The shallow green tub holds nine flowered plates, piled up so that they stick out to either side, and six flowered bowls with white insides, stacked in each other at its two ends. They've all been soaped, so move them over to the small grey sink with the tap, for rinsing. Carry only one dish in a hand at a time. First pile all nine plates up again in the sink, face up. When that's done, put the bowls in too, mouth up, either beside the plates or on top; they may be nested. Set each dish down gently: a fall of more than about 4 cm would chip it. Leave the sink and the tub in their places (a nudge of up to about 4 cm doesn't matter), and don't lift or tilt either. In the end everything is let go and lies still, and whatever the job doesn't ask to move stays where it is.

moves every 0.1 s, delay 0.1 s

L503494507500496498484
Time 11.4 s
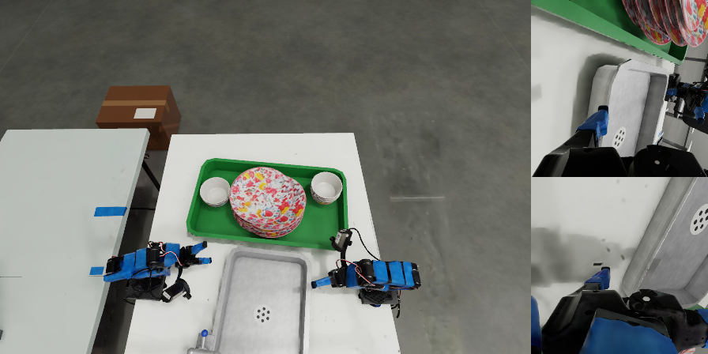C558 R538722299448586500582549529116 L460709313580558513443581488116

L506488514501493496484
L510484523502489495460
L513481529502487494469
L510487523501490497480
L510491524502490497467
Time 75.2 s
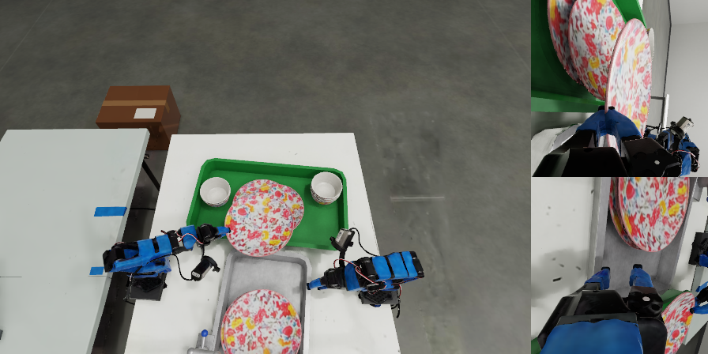C558 R530705294437577492577563501029 L472700329586538535463593491002

R500495527501517503500 L496507465499515502498
R500496522501514503500 L496509471499513503498
R498497524501514504500 L497508471500513503498
R496497530502517504500 L498508466500516503498
R497498522501513503500 L498509475500512504498
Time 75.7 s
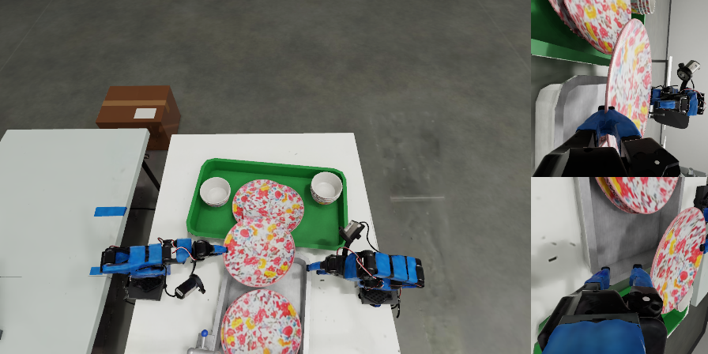C558 R530703304434574507573567485029 L471701315591537516462593500002

R495500525501514503500 L498508475500512504498
R492501533502517505500 L498508468500516504498
R496502525501513503500 L497508474500513504498
R497505525502511502500 L498507477500511504498
R493505533504514505500 L500507472500514504498
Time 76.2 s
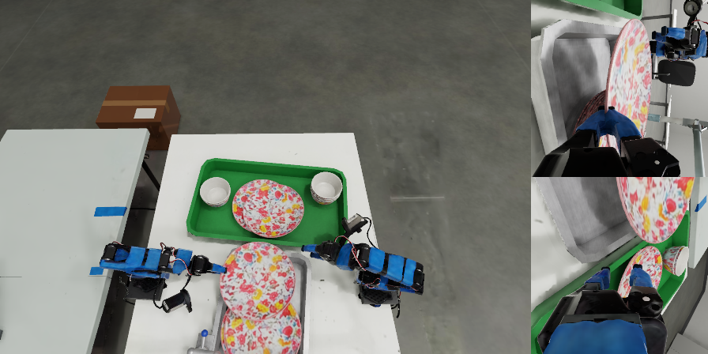C558 R526702318431567526561574472029 L472702301592539493462592509002

R496506529502512503500 L500507474501512504498
R498509528502511503500 L504504474500512502498
R496509529504511505500 L506505474501511502498
R499511526502510503500 L504508475501510503498
R500508520502508502500 L503508481501507504498
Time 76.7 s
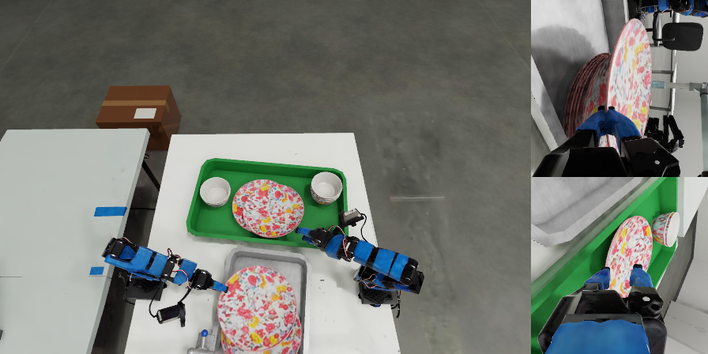C558 R523705330431560541550580467029 L473702288588539475464592517002

R501507517502506502500 L504508485501506503498
R501507514502505502500 L504509489501504502498
R502506511501504502500 L503509491501503502498
R502505509501504501500 L502509493501502503498
R502505509501504501500 L502507494501502502498
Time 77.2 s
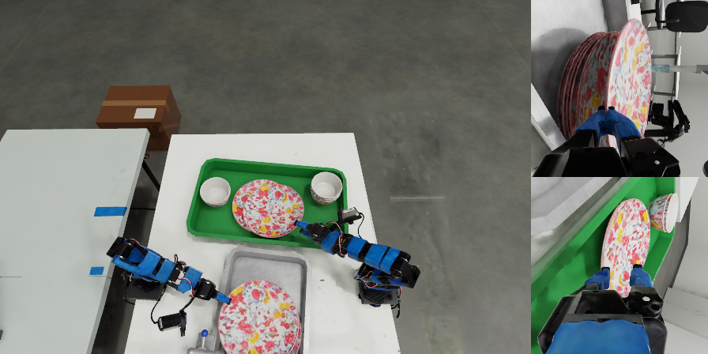C558 R523708337432556548544583466029 L476705281585541468464591521002

R501504509501503501500 L502507494
R501504509502503502500 L502507494501502502498
R501503509502503502500 L502507494501502502498
R502502506 L501506497
R502501504 L500505499
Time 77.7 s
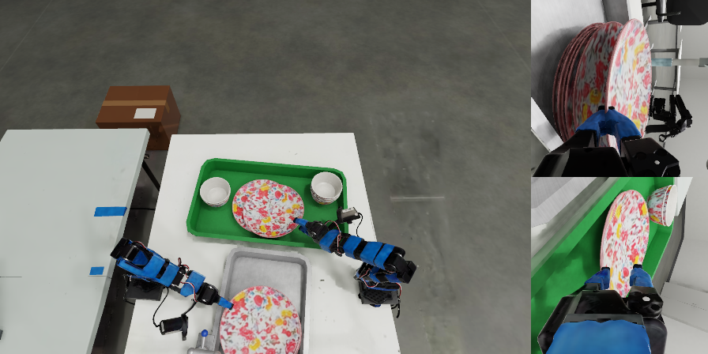C558 R523710339433554551542584467029 L477706278584541465465591522002

R501499503 L499505500
R502499503 L500504500
R502499503 L500503500
R502500503 L500503500
R501499503 L499503500
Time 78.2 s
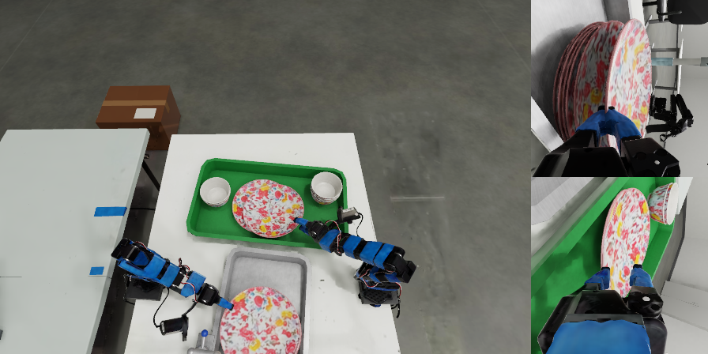C558 R523710340433553552541585467029 L477707278584541465464591522002

hold
hold
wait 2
R499508502499501499500 L502506499501500502498
R499516505497501497500 L503512497502501504498
R499517504497501497500 L502512498502501503498
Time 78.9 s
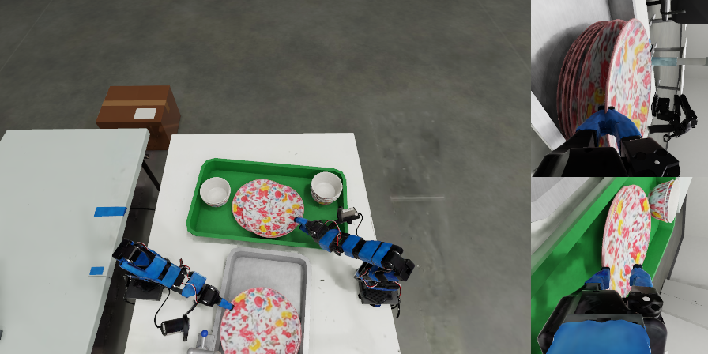C558 R523714341435557551544582464029 L477709278582545466461589524002

R498510503 L501509499
R494505504 L501510500
R492503507 L500512500
R491503507500500500487 L499510501500500501514
R491504507500500500487 L498506502501500502512
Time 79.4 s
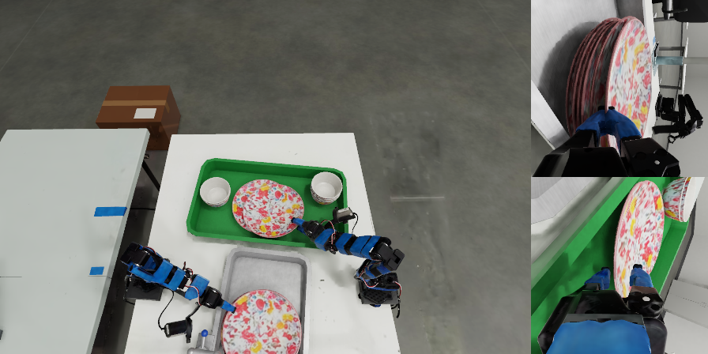C558 R521718343436558551544582463026 L478713277583543465464590523004

R495502504500500500475 L498505501505501508526
R498500502500500500482 L499505501509501514518
R499495500501500501492 L499501501510501514511
R500492500 L498502501510502514500
R500486500503501505500 L498502502509502514500
